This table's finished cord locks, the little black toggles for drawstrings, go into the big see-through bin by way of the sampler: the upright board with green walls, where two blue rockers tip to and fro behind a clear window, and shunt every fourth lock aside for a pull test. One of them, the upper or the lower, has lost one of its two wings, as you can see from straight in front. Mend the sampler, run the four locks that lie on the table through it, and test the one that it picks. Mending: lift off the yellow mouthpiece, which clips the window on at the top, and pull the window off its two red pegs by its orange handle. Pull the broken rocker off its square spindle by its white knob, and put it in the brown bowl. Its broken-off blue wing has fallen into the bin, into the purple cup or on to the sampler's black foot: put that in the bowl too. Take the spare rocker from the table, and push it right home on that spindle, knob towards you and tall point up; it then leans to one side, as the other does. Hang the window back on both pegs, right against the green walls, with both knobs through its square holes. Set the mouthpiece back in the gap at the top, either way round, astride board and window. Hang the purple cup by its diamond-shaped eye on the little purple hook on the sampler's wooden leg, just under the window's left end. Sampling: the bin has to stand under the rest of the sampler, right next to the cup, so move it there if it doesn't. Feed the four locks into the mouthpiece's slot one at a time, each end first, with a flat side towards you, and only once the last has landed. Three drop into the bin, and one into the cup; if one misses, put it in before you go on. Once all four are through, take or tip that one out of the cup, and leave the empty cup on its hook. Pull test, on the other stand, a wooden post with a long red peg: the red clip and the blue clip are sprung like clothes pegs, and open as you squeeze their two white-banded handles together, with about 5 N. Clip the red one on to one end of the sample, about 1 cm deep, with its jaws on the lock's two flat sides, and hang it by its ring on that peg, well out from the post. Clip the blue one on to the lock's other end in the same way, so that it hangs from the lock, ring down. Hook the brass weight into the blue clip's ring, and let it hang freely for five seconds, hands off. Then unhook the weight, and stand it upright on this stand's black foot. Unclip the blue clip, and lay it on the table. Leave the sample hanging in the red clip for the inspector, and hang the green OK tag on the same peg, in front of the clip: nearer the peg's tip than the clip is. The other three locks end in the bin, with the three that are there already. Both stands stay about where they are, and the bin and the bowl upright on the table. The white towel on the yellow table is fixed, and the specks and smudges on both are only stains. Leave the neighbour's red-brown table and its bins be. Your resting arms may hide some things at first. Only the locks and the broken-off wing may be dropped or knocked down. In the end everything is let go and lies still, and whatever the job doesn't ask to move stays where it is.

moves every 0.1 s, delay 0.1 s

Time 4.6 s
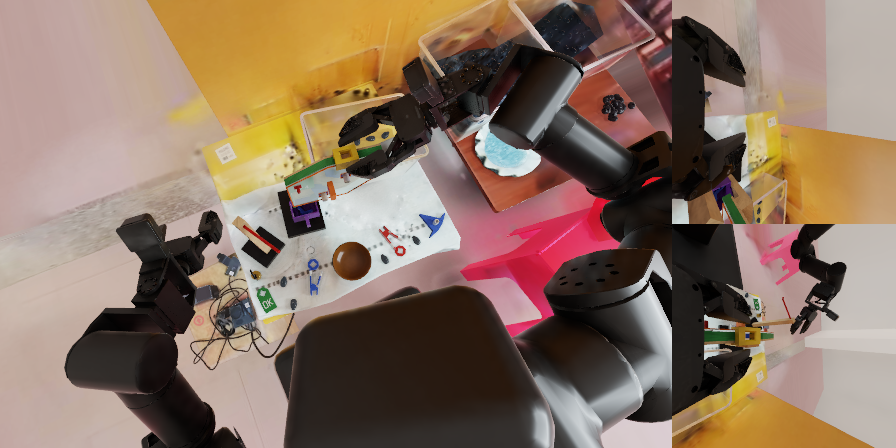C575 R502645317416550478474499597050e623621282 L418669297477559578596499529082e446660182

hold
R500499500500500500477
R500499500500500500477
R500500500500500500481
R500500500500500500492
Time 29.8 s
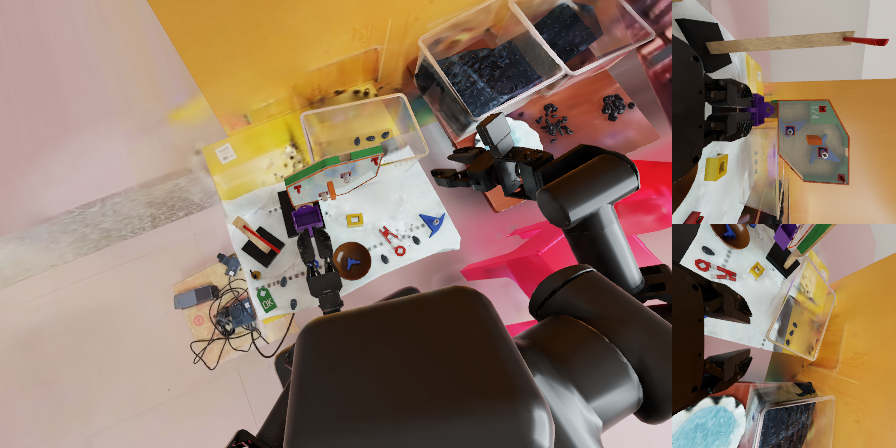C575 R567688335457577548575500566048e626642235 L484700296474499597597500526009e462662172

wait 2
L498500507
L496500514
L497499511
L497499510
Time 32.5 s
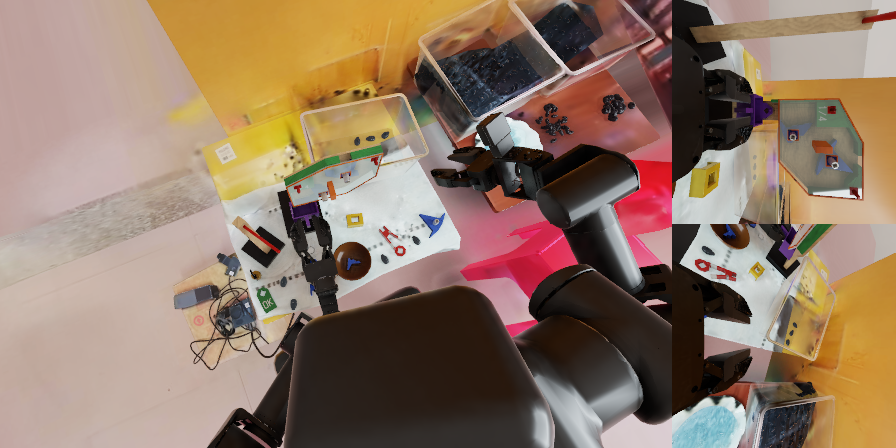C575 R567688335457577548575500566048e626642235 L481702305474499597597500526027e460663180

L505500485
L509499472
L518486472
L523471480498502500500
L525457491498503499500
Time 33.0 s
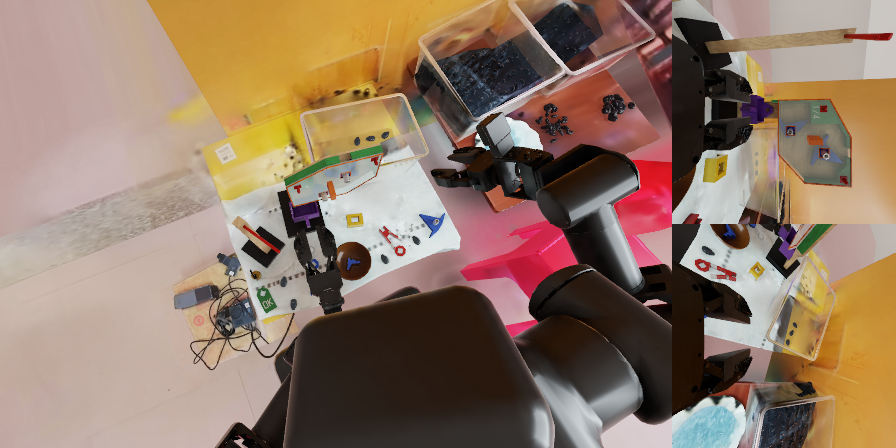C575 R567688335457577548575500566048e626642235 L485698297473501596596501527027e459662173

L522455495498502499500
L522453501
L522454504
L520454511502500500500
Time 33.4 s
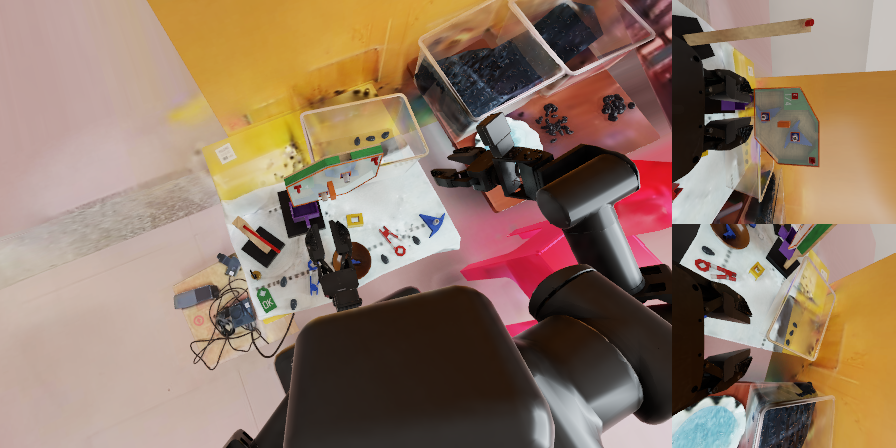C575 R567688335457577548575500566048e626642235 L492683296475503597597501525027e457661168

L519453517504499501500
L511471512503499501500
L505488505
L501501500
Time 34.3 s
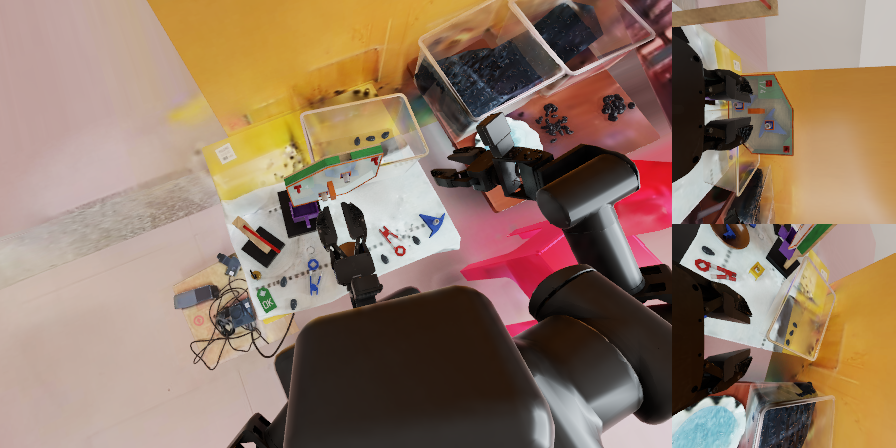C575 R567688335457577548575500566048e626642235 L499667301474500597597501526027e462662172

L497498514
L497499511
L497498510e493501512
L498500509e492500512
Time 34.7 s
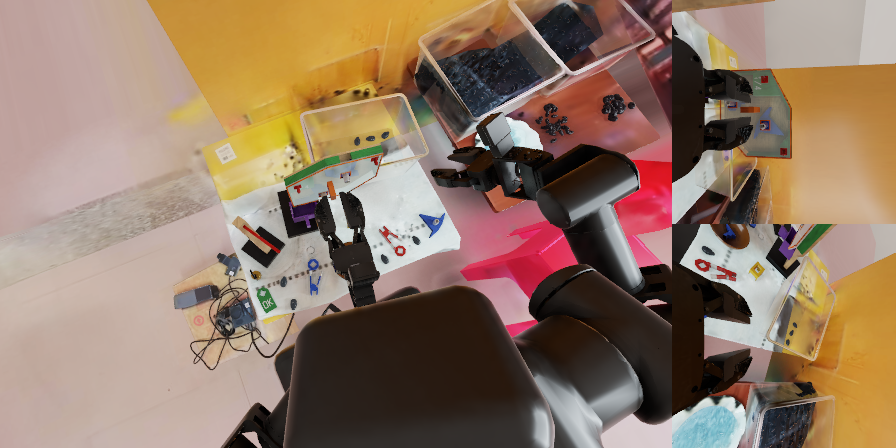C575 R567688335457577548575500566048e626642235 L498666307475499597597500525027e462663176

L498500508
L499501507
L499500507
L499499505
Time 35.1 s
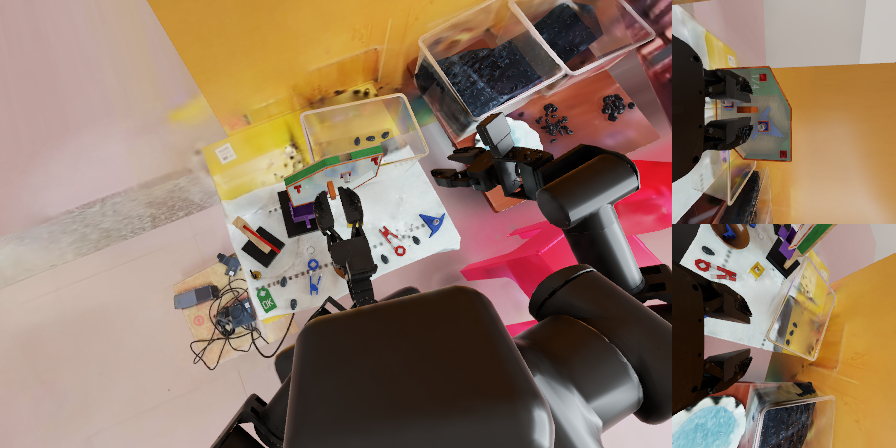C575 R567688335457577548575500566048e626642235 L498666310475499597597500525027e461663180

L499500502e495500504
Le495500503
hold
hold
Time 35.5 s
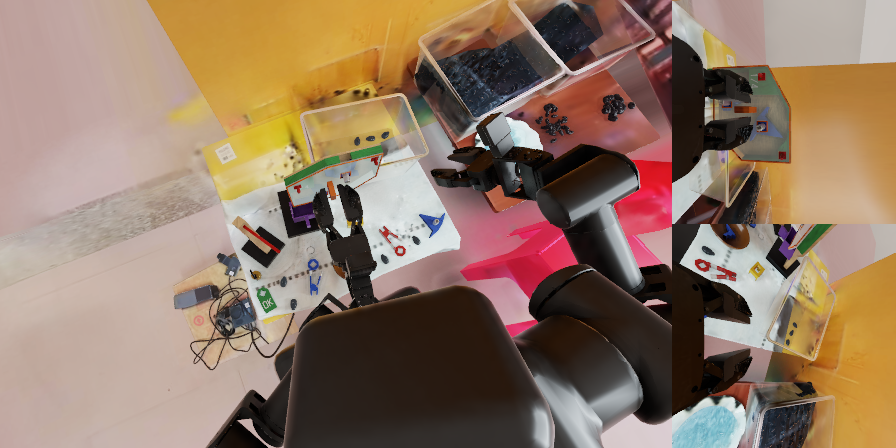C575 R567688335457577548575500566048e626642235 L497666311475499597597500525027e460663181

hold
L500501500500500500472
L500500500500500500472
L500500500500500500480
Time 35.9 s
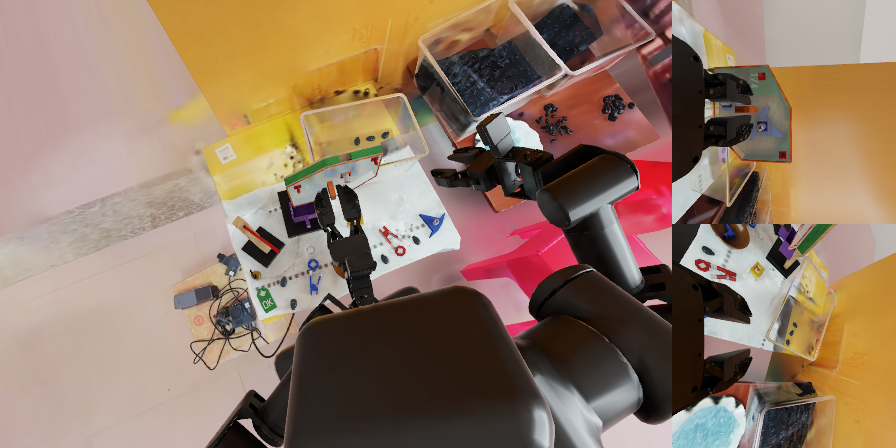C575 R567688335457577548575500566048e626642235 L498666311475499597597500525020e460663181

L500500500500500500489
L500500500500500500488
L500500500500500500488
L502500495
L503500489
L506500481
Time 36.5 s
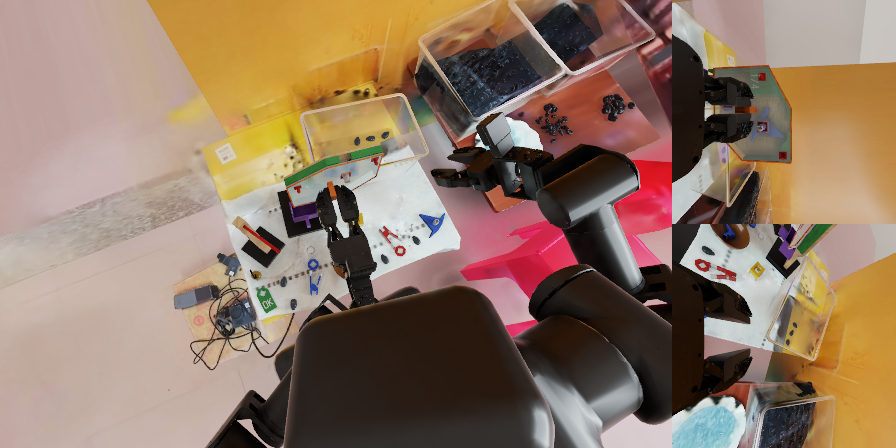C575 R567688335457577548575500566048e626642235 L498666310474499597597500526012e460663180

L507500476
L506504469498502499490
L505506465497503499490
L503505475498502499490
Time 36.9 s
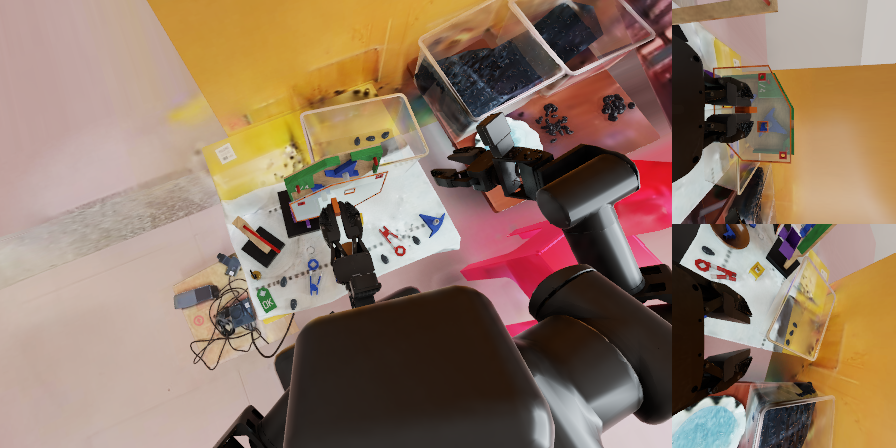C575 R567688335457577548575500566048e626642235 L499667302475501597597501525012e458662175

L496512481495505498490
L489518481491508498490
L485522480490507499490
L486521481491507498490
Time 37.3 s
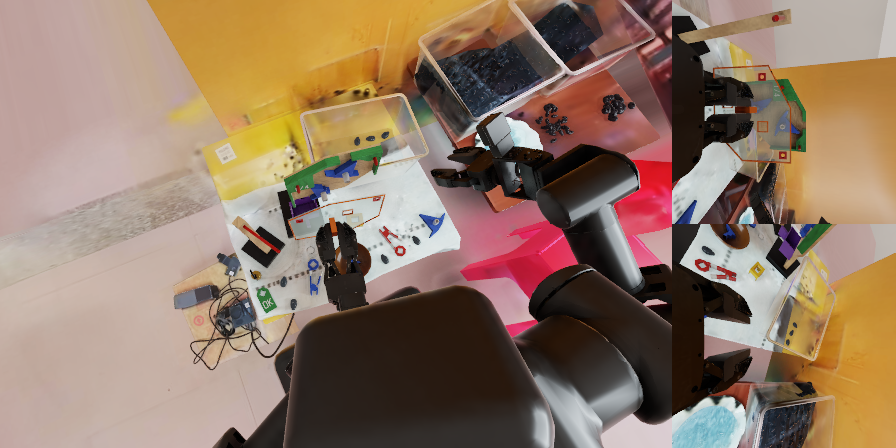C575 R567688335457577548575500566048e626642235 L498674291484512598599501516012e449658166

L485523481490508497490
L485521482490508498490
L484519482491508498490
L483520480491508498490
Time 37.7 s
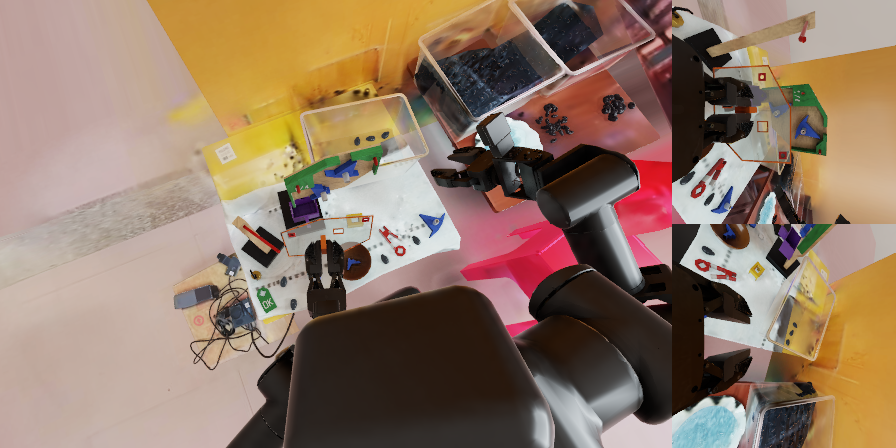C575 R567688335457577548575500566048e626642235 L492684283496526596600499504012e437651159

L481521479491507498490
L479514479493505499490
L475508477496504499490
L474506476497503499490
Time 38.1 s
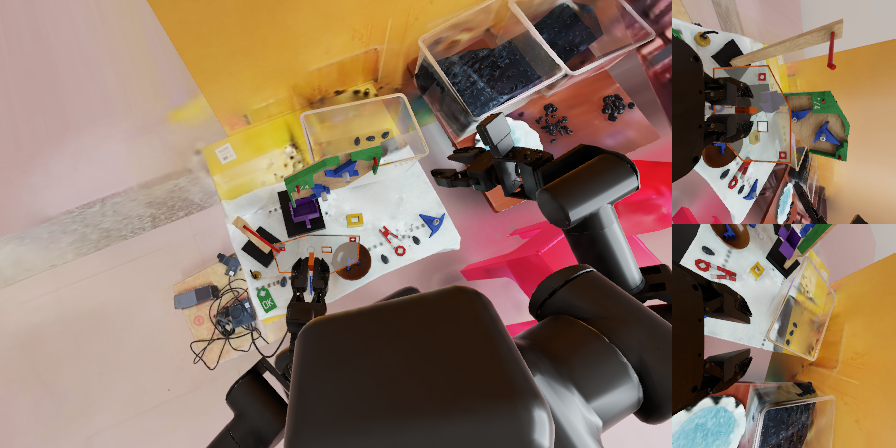C575 R567688335457577548575500566048e626642235 L486692276504537593600497496012e427642156

L483504484
L483493486502499500490
L479484484506496500490
L473483480507495502490
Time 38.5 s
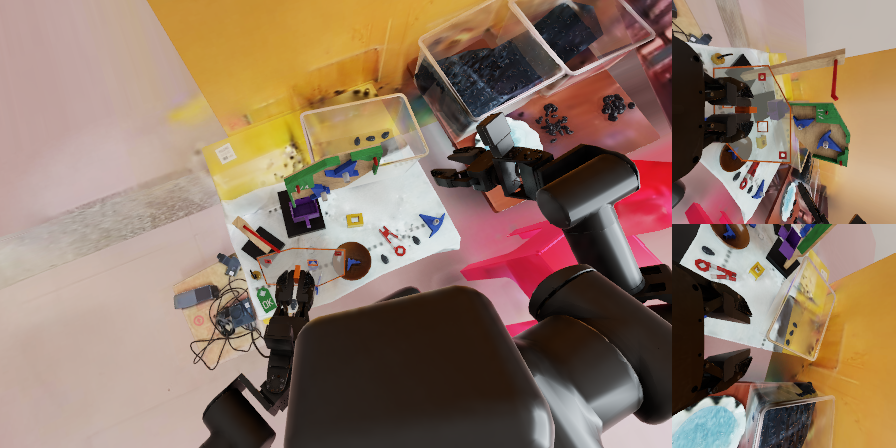C575 R567688335457577548575500566048e626642235 L476692268505538592600497495012e419632152

L483490486504497501490
L480482486508494502490
L473468484514490502490
L470464481515489503490
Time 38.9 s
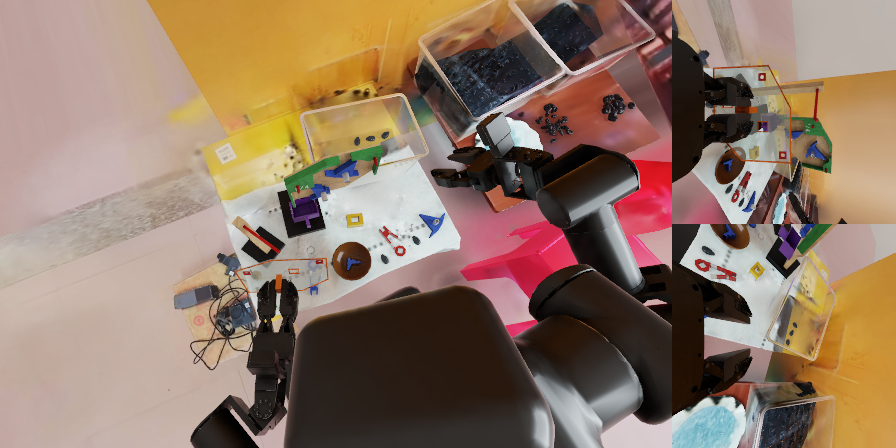C575 R567688335457577548575500566048e626642235 L466684261496527596600499504012e416625148

L471464481515489503490
L472463482516488503490
L472464482516488503490
L484479490509494502490
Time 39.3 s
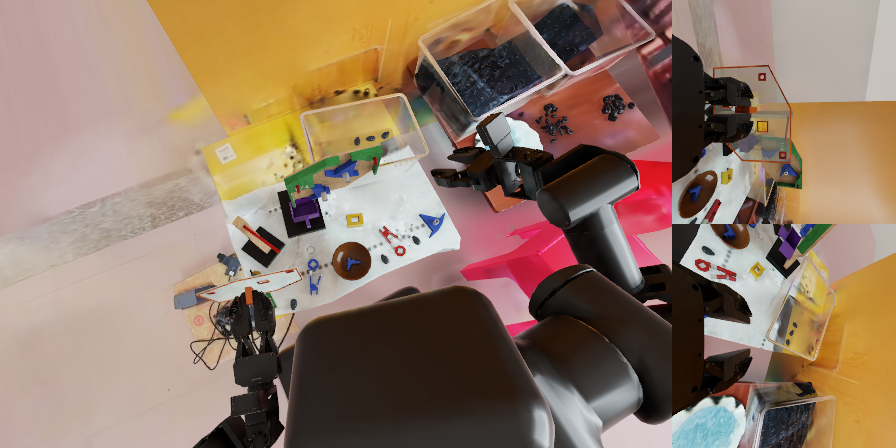C575 R567688335457577548575500566048e626642235 L453670254478505597598501522012e416622146

L496493498
L501498500
L501498500
L501498500
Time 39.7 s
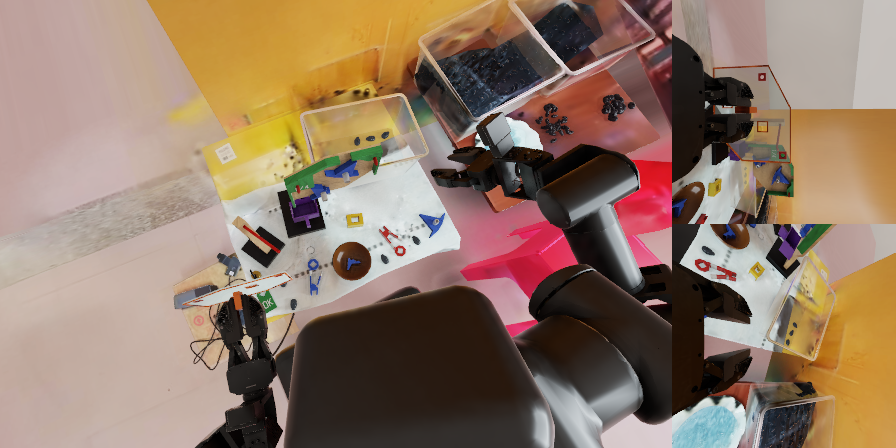C575 R567688335457577548575500566048e626642235 L450667252475500597597501525012e416621146

L501498501
L501498501
L501498501
L501498500
L501498500
L501498500
L501498501
L501498501
L501498500
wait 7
R490497493499503505480
R480494487497506510480
R471490483496508513484
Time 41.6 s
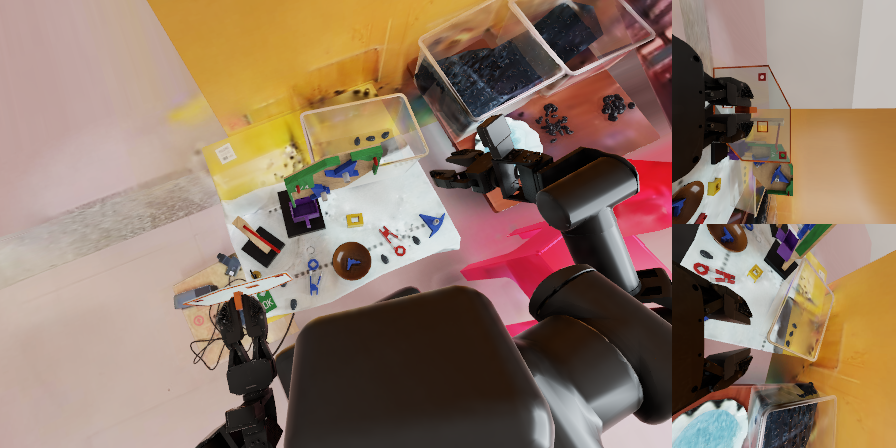C575 R564688333455576548577505564040e623645234 L451666252475500597597501525012e416621146

R469487485496509514494
R477490490498506510500
R479490491498506510500e482510488
R474490486497507513500e476511483
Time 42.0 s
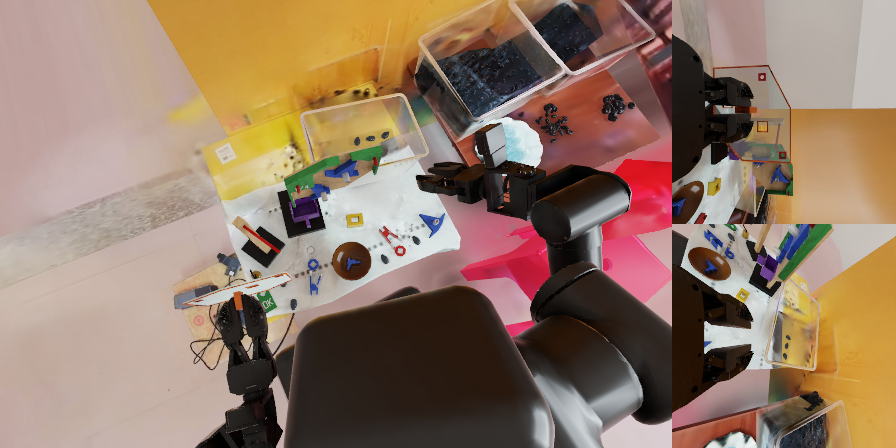C575 R553685327448570549581521555030e610654228 L451666252475500597597500525012e416621146

R482493489497506510500
R479493488497506510500
R473491487497508513500e471507478
R476492488498506511500e484502481
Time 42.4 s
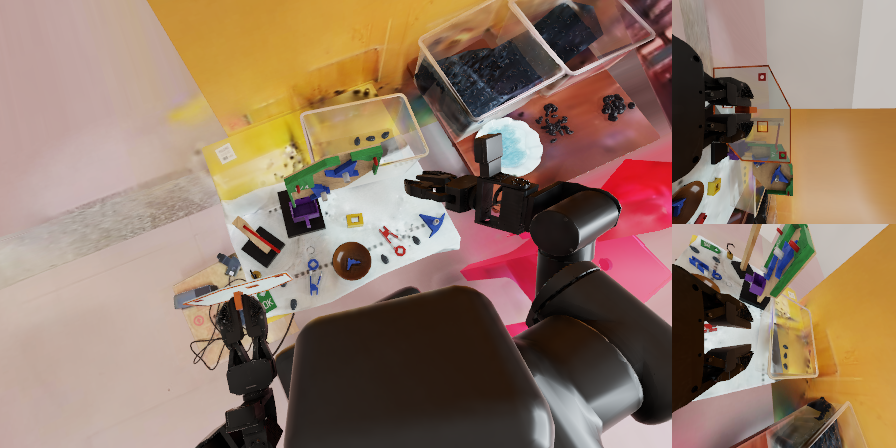C575 R544682321442563551581537546030e600658222 L451666252475500597597500525012e416621146

R480496490497506510500
R472496486496507513500
R475496487497505511500e500493477
R477500486496505510500
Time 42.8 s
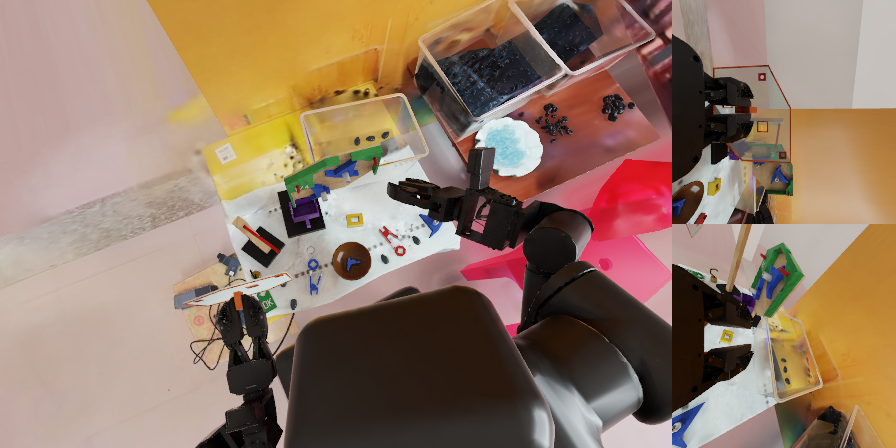C575 R534679317436555554577552537030e594657212 L451666252475500597597500525012e416621146

R471500486495506513500
R474501486496504511500e511487480
R474502486496505511500e510487481
R469501486496506513500
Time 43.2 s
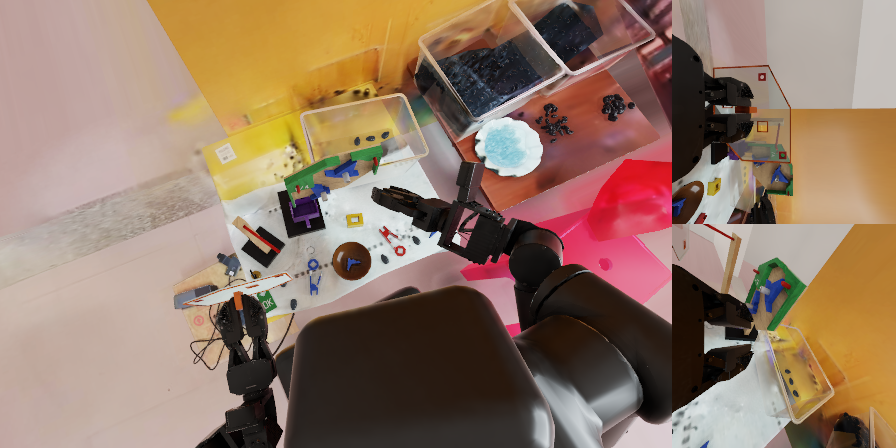C575 R524678313433547558570565529030e596653204 L451666252475500597597500525012e416621146

R472503486496504511500
R472502487496504511500e503492489
R472501489496505512500e504493492
R471503486496504511500
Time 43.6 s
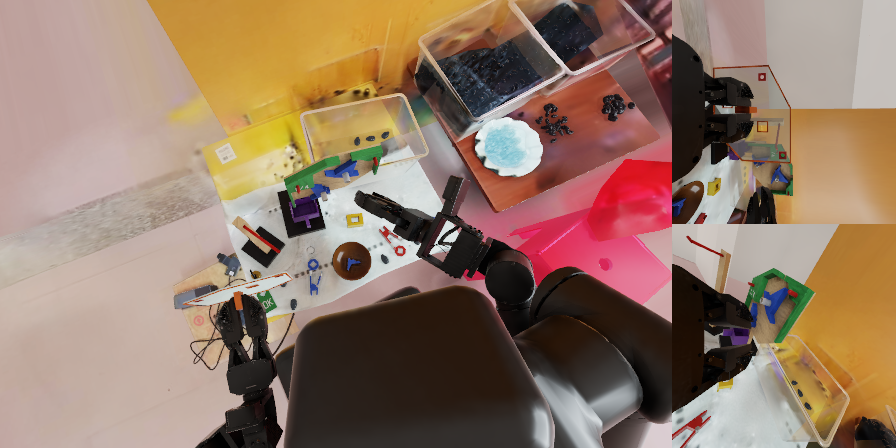C575 R513677310431538561560577521030e597649198 L451666252475500597597500525012e416621146

R483503491498502506500
R486501494498502505500e507498502
R487501496498503505500e511499505
R485502492498501506500
